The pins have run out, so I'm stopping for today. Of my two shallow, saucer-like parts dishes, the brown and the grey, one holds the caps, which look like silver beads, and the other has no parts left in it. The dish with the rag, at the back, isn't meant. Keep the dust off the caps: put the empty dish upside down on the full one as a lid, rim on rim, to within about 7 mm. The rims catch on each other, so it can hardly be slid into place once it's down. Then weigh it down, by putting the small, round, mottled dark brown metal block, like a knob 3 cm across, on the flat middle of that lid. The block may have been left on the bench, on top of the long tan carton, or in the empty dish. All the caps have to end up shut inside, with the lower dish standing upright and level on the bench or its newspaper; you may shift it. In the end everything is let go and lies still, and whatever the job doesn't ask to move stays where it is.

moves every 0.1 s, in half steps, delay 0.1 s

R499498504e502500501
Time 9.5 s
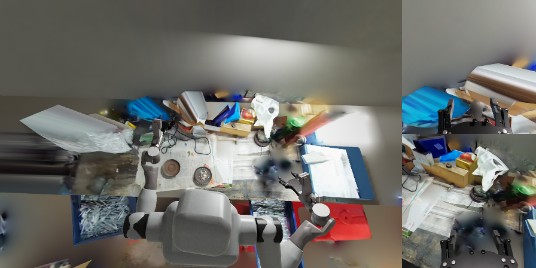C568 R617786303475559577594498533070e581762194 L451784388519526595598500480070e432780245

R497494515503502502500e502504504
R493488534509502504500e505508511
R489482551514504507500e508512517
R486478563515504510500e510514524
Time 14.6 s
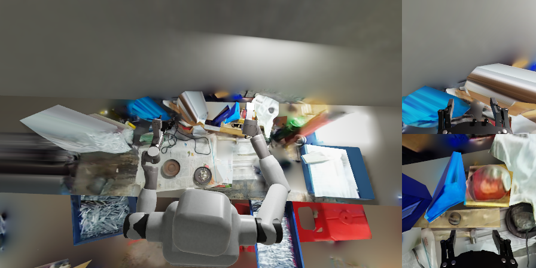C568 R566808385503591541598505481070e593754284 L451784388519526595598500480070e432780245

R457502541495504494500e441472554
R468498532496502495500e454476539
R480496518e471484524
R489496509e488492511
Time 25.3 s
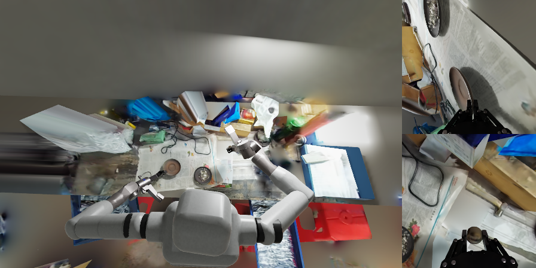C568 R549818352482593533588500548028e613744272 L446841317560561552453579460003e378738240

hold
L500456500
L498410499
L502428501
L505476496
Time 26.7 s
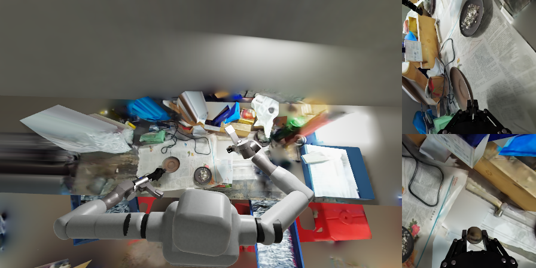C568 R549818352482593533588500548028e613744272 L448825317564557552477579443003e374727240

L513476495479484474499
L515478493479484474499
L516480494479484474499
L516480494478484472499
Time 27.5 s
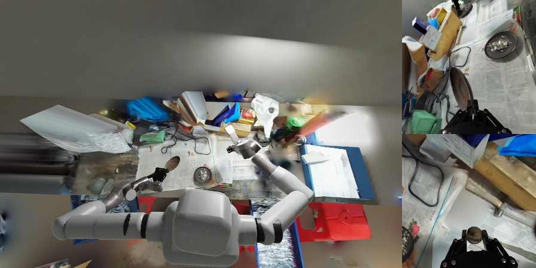C568 R549818352482593533588500548028e613744272 L454817315572547552521556420003e374725240

L523486491475488473499
L524486490475488473499
L525486493476488471499
L526488491476488471499
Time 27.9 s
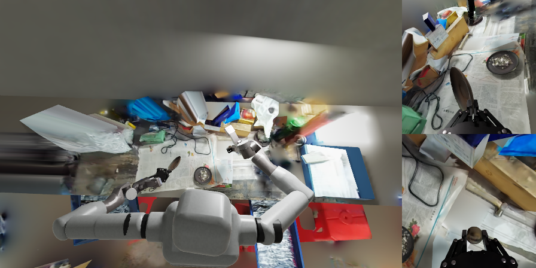C568 R549818352482593533588500548028e613744272 L458814314575541551539535415003e374726240

L523490491475490473499
L523490491475490473499
L525490493475490473499
L527490492475490473499
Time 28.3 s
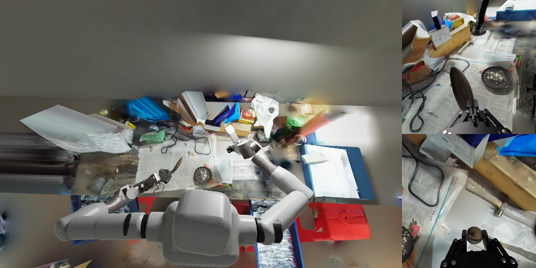C568 R549818352482593533588500548028e613744272 L463813312579536550550510414003e375728239

L526492494475492473499
L526492494473492472499
L523494494472492474499
L523496494474494475499
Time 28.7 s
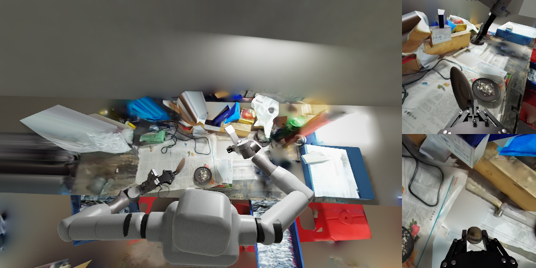C568 R549818352482593533588500548028e613744272 L468811310582529549555483418002e376732238

L523498494474494475499
L522500496474494475499
L523500494471494475499
L522502496471494475499
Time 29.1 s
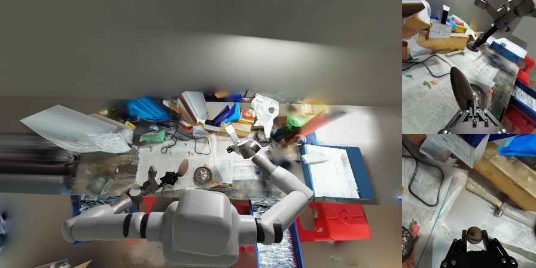C568 R549818352482593533588500548028e613744272 L473811309585524547553457427002e377736237

L523502494471496475499
L523504494473496476499
L524504497473496476499
L522506496471496475499
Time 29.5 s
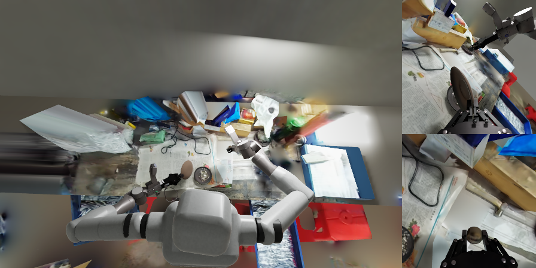C568 R549818352482593533588500548028e613744272 L478811307587518546545433440002e379740237

L521508498471498475499
L521510495471498475499
L519510496471498475499
L519512496470500477499
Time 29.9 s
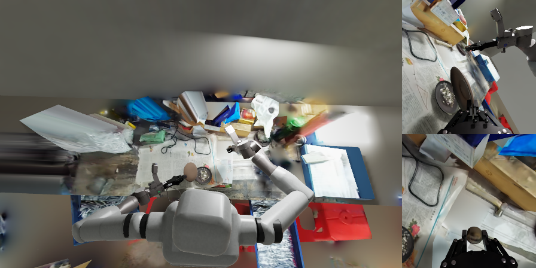C568 R549818352482593533588500548028e613744272 L482813306589512544532415458002e382746236

L518514498470500477499
L517516500470500477499
L514516497473500479499
L510514500478500482499
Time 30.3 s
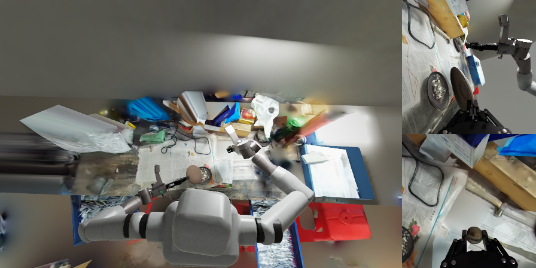C568 R549818352482593533588500548028e613744272 L486816304591506541516404478002e386751236

L509514501480500486499
L506514502482502488499
L506512502481502485499
L505514503481502485499
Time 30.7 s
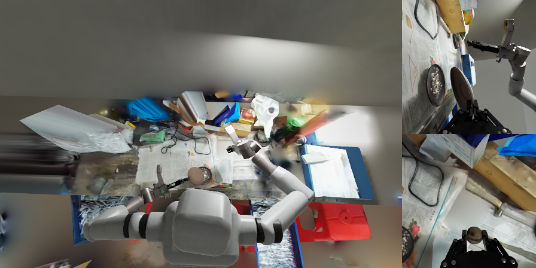C568 R549818352482593533588500548028e613744272 L488818304592502540506400493002e389755237

L503510502487500491499
L501504503
hold
hold
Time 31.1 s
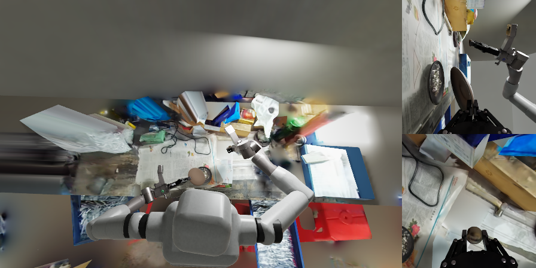C568 R549818352482593533588500548028e613744272 L488820304592500540500400500002e390757237

hold
R492504497502496501490e500498500
R470518487504484501490e498496506
R442536468504468501490e494492515
R423552447504454501490e491488523
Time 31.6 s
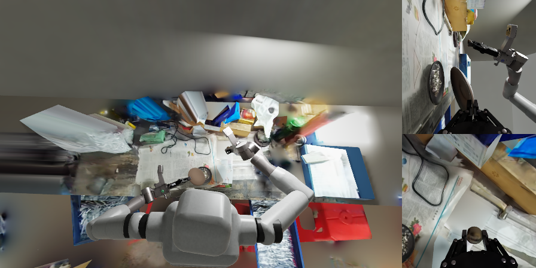C568 R544821350479592533584499554028e613744273 L488820304592500540500400500002e390757237

R417562426503442499490e491484528
R427566406499436497490e491484528
R445560397495438497490e493484524
R466550404495448497490e494486520
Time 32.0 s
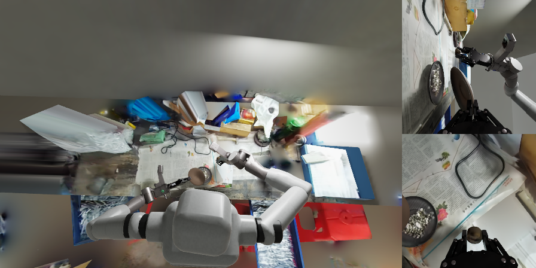C568 R529833334468592523555498583028e612741277 L488820304592500540500400500002e390757237

R487530438497468498490e496488512
R498512474498488499490e498494506
hold
R498496503
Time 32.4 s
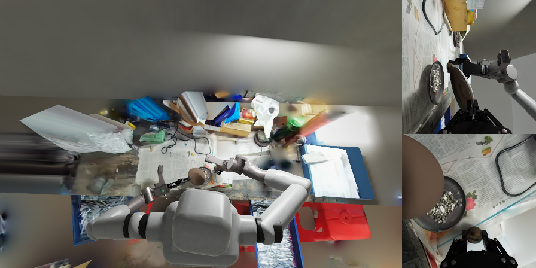C568 R526839323465593515538500592028e611739279 L488820304592500540500400500003e390757237

R498496503
R498498503
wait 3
R499504502
R496508499
R495510497
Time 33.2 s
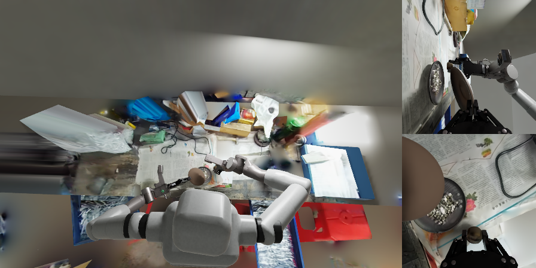C568 R525839323465592515538500592028e611739280 L488820304592500540500400500003e390757237

R496512495
R498510496
R497510498
R495510497
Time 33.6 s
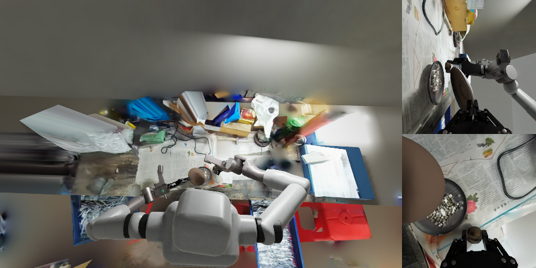C568 R524840323465592515538500592028e610740280 L488820304592500540500400500003e390757237

R496510495
R496510495
R498512496
R498508496
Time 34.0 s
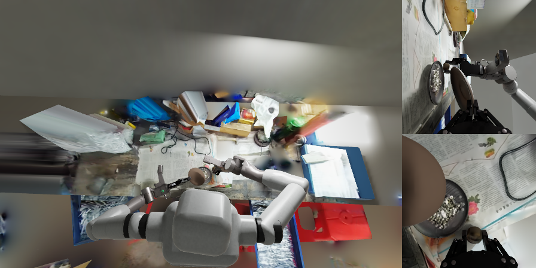C568 R523842323465592515538500592028e609741280 L488820304592500540500400500003e390757237

R498508496
R495508497
R495510497
R498508496
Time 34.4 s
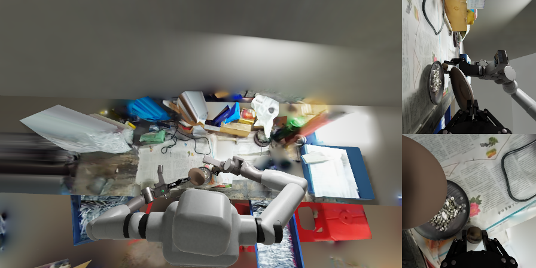C568 R522843322465592515538500592028e608742280 L488820304592500540500400500003e390757237

R499506497
R499504497
hold
hold
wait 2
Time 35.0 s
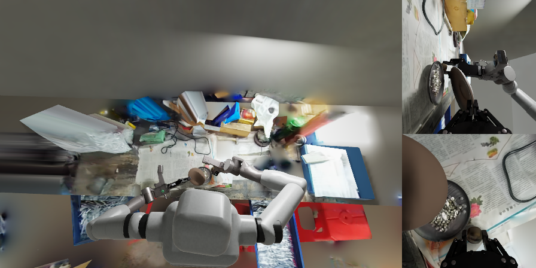C568 R522843322465592515538500592028e608743281 L488820304592500540500400500003e391757237

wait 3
L522510510501502503499
L545520519500502507499
L555520526502502508499
L554520527503502507499
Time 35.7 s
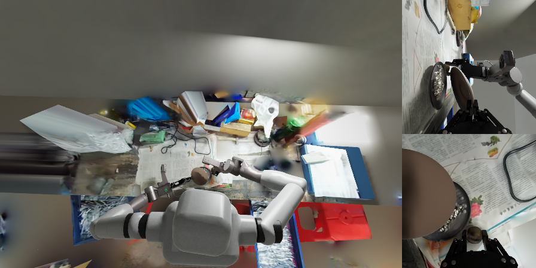C568 R522844322465592515538500592028e608743280 L494822306592504539503400501003e393760238

L537518521
L521516515
L507514507
L504506505
